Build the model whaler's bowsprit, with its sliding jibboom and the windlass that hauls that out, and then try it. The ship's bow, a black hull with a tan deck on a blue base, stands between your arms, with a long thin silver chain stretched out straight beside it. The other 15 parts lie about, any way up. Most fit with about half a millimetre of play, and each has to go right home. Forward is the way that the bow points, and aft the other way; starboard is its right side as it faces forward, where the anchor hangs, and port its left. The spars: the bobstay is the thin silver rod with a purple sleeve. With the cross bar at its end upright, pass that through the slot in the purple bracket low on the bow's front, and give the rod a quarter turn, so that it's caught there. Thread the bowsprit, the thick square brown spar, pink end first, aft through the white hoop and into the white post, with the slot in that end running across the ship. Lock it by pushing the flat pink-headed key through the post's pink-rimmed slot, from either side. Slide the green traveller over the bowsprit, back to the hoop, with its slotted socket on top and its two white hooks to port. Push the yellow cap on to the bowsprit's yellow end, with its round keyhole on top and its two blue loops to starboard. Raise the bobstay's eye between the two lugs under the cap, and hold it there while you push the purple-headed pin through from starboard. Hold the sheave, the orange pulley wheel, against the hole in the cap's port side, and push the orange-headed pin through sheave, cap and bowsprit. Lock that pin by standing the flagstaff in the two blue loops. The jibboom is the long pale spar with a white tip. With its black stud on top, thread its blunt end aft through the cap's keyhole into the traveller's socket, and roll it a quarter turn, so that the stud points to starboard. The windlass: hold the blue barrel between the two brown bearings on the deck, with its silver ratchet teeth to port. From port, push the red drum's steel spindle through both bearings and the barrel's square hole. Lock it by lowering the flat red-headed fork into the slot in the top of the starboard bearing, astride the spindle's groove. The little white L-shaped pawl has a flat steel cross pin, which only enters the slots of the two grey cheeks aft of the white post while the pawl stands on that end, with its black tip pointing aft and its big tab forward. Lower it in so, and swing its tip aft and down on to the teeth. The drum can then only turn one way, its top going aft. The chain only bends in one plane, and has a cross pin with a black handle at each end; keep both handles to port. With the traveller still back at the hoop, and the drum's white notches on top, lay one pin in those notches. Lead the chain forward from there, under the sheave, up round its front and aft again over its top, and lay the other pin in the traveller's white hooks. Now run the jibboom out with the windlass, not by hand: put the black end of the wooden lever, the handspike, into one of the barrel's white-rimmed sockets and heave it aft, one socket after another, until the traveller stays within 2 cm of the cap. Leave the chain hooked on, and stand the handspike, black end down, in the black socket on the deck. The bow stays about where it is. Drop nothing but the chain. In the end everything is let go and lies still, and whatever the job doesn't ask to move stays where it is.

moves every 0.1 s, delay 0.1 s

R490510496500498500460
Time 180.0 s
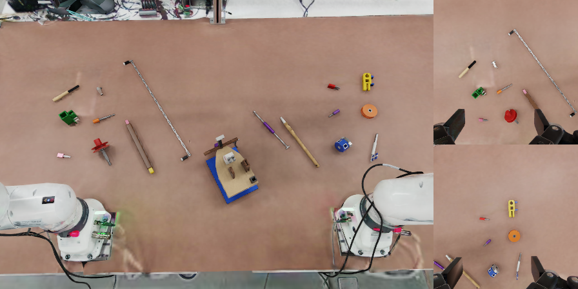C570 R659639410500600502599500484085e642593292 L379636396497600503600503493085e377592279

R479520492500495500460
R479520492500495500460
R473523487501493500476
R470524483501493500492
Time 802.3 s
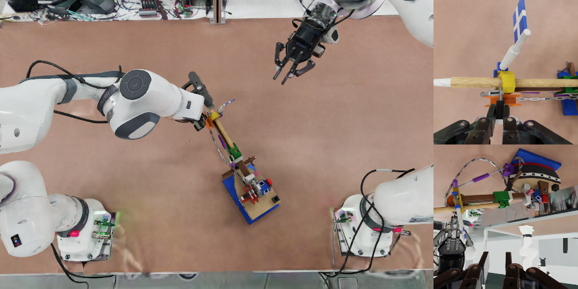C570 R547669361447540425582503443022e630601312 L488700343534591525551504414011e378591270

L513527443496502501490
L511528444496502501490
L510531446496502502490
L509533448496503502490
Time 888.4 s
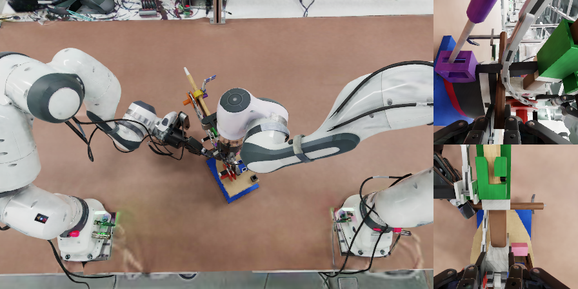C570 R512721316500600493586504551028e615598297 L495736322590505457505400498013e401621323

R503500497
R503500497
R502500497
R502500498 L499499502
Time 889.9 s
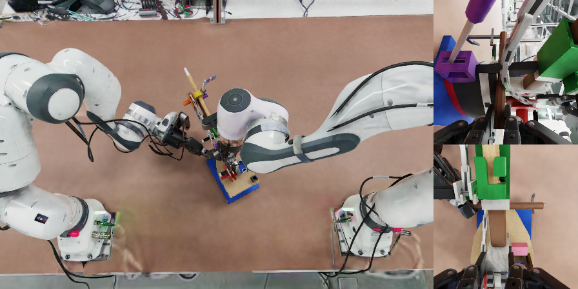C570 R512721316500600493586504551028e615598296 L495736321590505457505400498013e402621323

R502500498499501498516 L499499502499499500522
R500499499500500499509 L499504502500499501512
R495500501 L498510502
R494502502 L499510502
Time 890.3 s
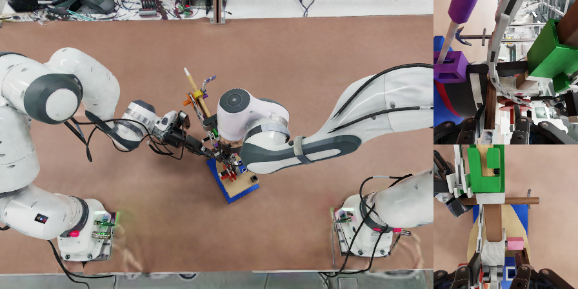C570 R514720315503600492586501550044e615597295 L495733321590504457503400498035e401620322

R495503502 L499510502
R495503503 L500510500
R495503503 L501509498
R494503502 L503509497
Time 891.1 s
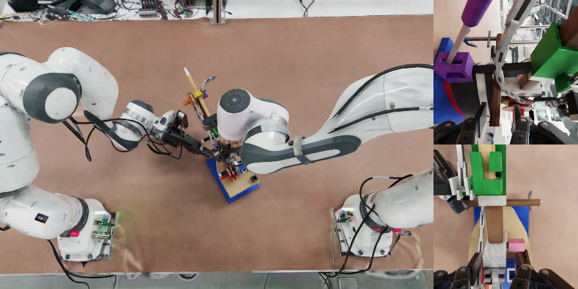C570 R514720315502600493586502550044e615597295 L494734322591505458505400498035e401620322

R498501501 L504504499
R498500501 L504503500
L503501502
L503500503
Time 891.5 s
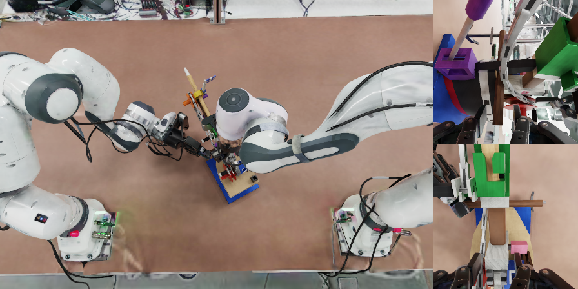C570 R513721315501600492586503550044e615598297 L494735321590505457505400499035e401621322

L502500503
L501500502
L501500501
hold
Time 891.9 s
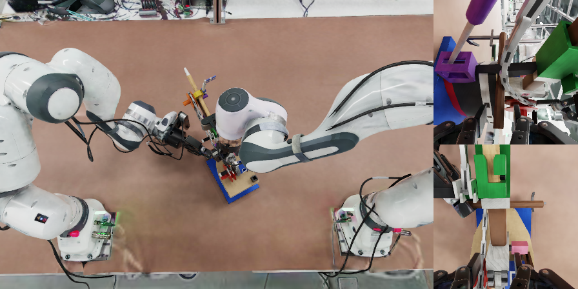C570 R512721315501600492586503550044e615598297 L495736322590505457505400498035e401621323

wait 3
R502494500 L495499502
R502489501 L490499505
R502484501 L485499507
R503480501 L481498509
R504478501 L477497510
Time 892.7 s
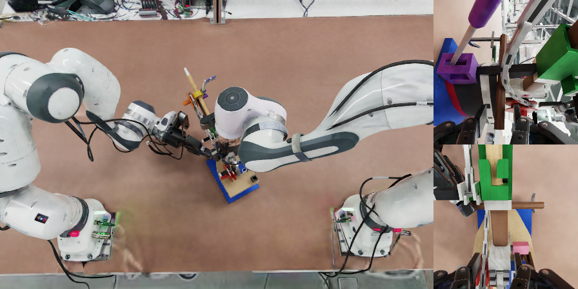C570 R512719316501600492586503550044e615598297 L494736323591505458505400498035e401621323

R506476500 L475496508
R510469501496503501500 L465495510502503501500
R514462502493506502500 L455493512504503502500
R515467504495505502500 L460491510504503502500
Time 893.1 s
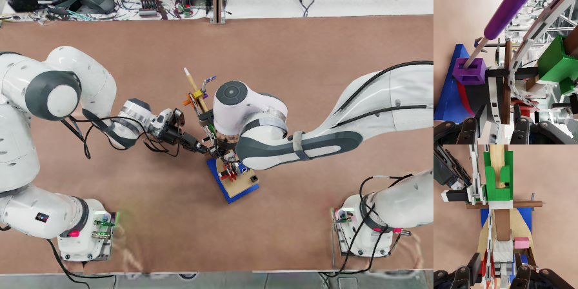C570 R511713315501599489588504548044e616597294 L489738327591508459507400497035e399621324

R521470507495507502500 L456487511505502503500
R525473504493508502500 L453486509507503504500
R528475504491509502500 L449486507508503505500
R531478510491510503460 L445486508509502506511
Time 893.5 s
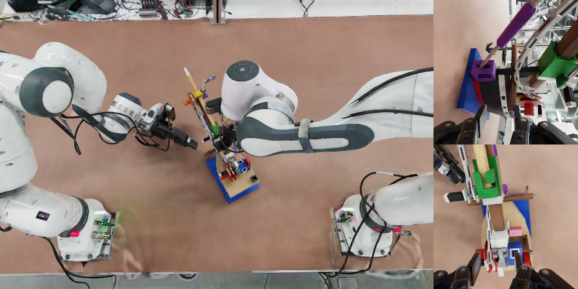C570 R514704317498598481592510539044e619594286 L479739332591513460511401493035e395619323

R533481515492511503460 L443488508510502507511
R534483517491511504460 L441490507511502507510
R527489512494508503474 L455490502509502505500
R522490514494508504490 L455491501509502505500
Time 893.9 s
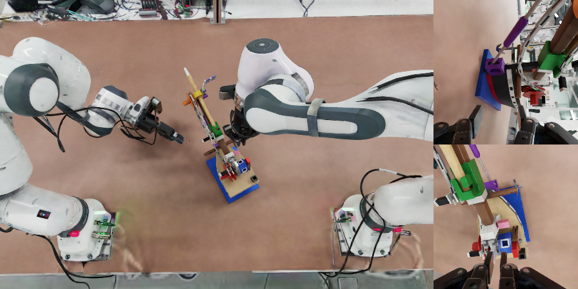C570 R521698321494596472595514527007e621593280 L465738338590522461517403485046e390614320

R519491517493509504500 L453492501510503506500
R519490521491511505500 L448494503511503507500
R516492517493508504500 L457492501509502505500
R511491520492508505500 L456491502510502505500
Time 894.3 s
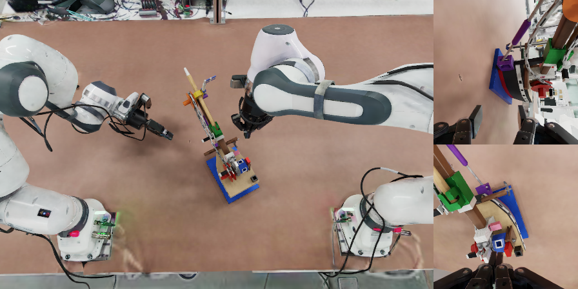C570 R526696327489593466597517516001e622593280 L454739341588530463523405478046e386611317

R505490521491509505500 L453491502510502505500
R501489525489510506500 L448492504511502506500
R498491520490508506500 L457491501509502504500
R494492523488509506500 L456491501509502505500
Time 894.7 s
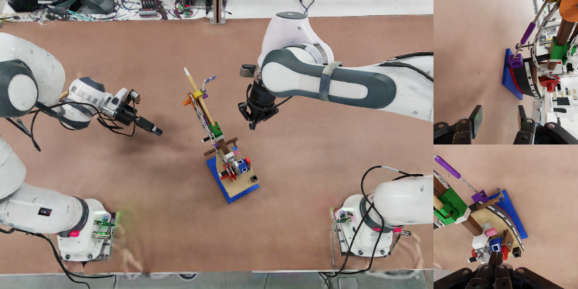C570 R530694334485591462598519506001e623593282 L443739345586538466529409471046e383608314

R491494525487511507500 L454492501510503506500
R488493529485512507500 L449493503511503507500
R489494523488510506500 L459491500509502505500
R488494525487510506500 L457491501509502504500
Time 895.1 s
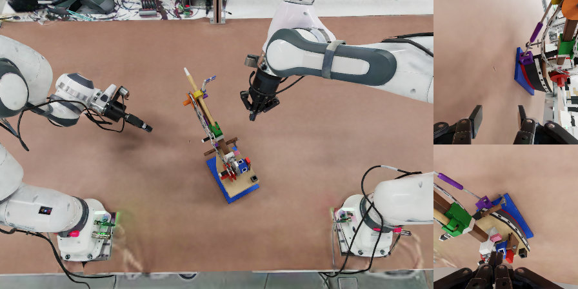C570 R529694341478588457598522495001e624594290 L432740349583546469534413464046e380606311

R486494526487511507500 L454492501509502505500
R485494529486512507500 L449494503510503506500
R488494523488509506500 L459492500508502505500
R487495525488510506500 L458492501509502505500
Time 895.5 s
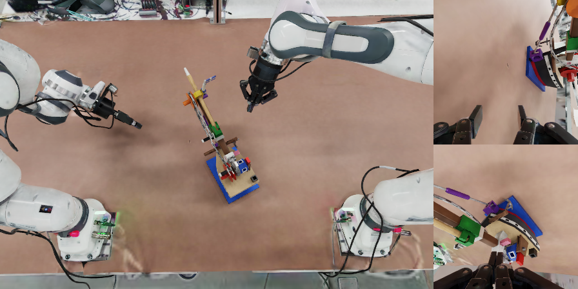C570 R527694350471582451596523482001e625597302 L419740353581553473539419457046e377604309

R485495526487511507500 L456492502509503506500
R483495530486513507500 L450493503510503507500
R486494523489510506500 L460492500508503505500
R485496525488510506500 L459491502509502505500
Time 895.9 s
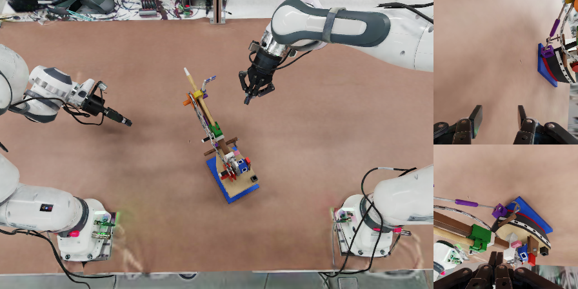C570 R525695357465577448593523471001e625600309 L410741356577559477544424452046e375603307

R483497526488511507500 L456492504509503505500
R481498529487512507500 L451493506510503506500
R484497523489509507500 L460492503508503505500
R482500524489510507500 L459492504508503505500
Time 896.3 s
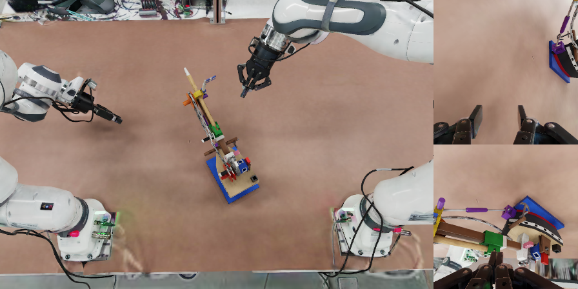C570 R522696364458572445589522460001e626605317 L399741359574565482548430447046e372602305

R479502524488511507500 L457493505509503506500
R476504527487513507500 L451494507510503507500
R479502522490510506500 L460492503508503505500
R477506522490511506500e494519521 L459492503508503505500
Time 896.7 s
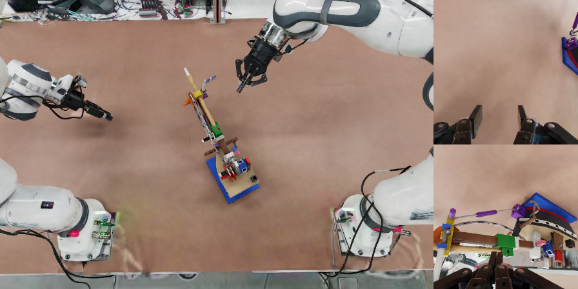C570 R518698369451565442584520450001e626610325 L388742363570570487552438442046e370601304

R474509521490512506500e493520520 L456492504509503505500
R471513523489514506500 L451493507510503507500
R476509518492511505500 L461492502507503505500
R475512516491512506500 L460492503507503505500
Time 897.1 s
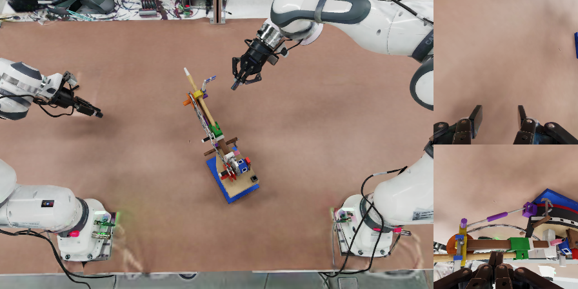C570 R513702374443558442579517440001e625615330 L377742367566575493556445437046e368601303

R474513515490513506500 L457493504508503506500
R472517515489514506500 L451494507509503507500
R477513512492511505500 L460494502507503505500
R477514511492512505500 L459495502507503505500
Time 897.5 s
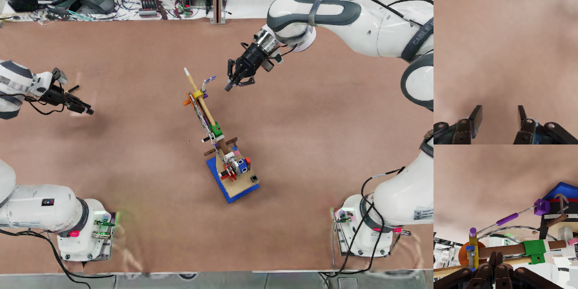C570 R507707376436551443572513432001e624620335 L366742371561579499559454434046e366601303

R475515511491513506500 L456496504508503506500
R473518511490515506500 L450497506508503507500
R479514509492512505500 L460498503506504506500
R479516508491512504500 L459499503506504506500
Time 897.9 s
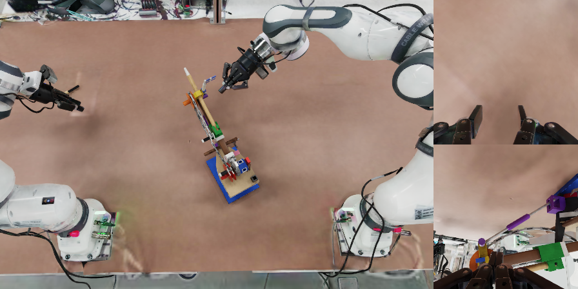C570 R502713377429545446564509424001e623625338 L355741374557582506562463431046e364601302

R478516508491512505500 L456501505506504507500
R476517509490514505500 L450503507507503507500
R480512509492511504500 L459503503505503506500
R486506508495508504500 L457504504506503505500
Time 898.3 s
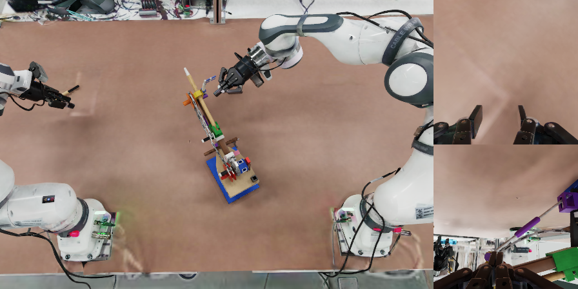C570 R497719377424539449557503418001e621629341 L344741378552585512563472428046e363601303

R491499508497506503500 L455504507507503506500
R493494509499505503500 L450504510508503507500
R494492509499505503500 L460503508506502505500
R494493509499505503500 L459503509507502505500
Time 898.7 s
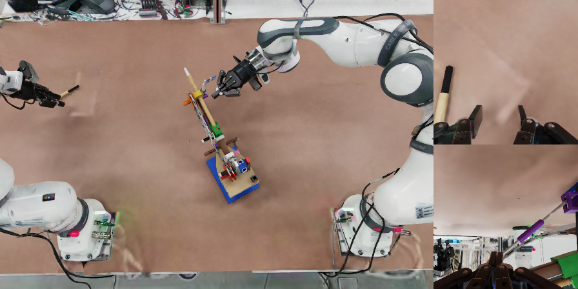C570 R495721377422537450554501416001e621632342 L333741380546587517564481426046e360603304

R496495506499503502500 L458504511508502505500
R499497504 L456504512508501505500
R500499502 L461503509506501504500
L465503507506501504500
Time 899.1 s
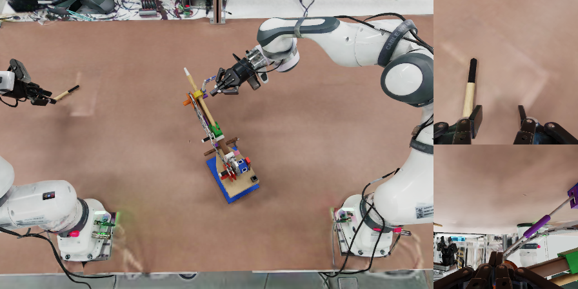C570 R494720379420536452552501415001e621632342 L322742384542588523565489425046e358604306

L469502506505502504500
L472502505505502503500
L476502504504502503500
L478502502504501502500
